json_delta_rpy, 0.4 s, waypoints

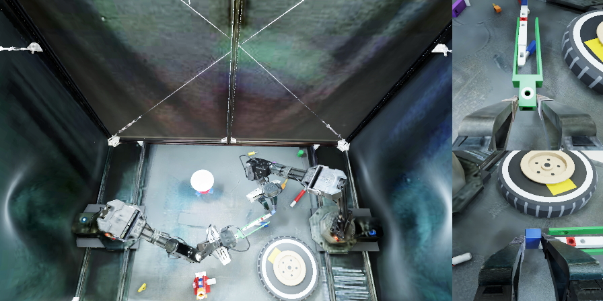R 59 -186 112, -75 -42 -51, -49 87 0, 18. L -51 -26 74, 40 -69 -61, -87 -50 0, 19. Camera -213 27 1238, 44 -1 -90, 1 -100 2

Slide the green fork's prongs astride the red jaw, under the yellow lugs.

{"right": {"position": {"x": -3.0, "y": -1.1, "z": -15.9}, "rotation": {"roll": -0.7, "pitch": 0.7, "yaw": 0.2}, "grip": 0.00}, "left": {"position": {"x": -0.1, "y": -0.4, "z": 0.4}, "rotation": {"roll": -0.1, "pitch": -0.1, "yaw": -0.1}, "grip": 0.00}}
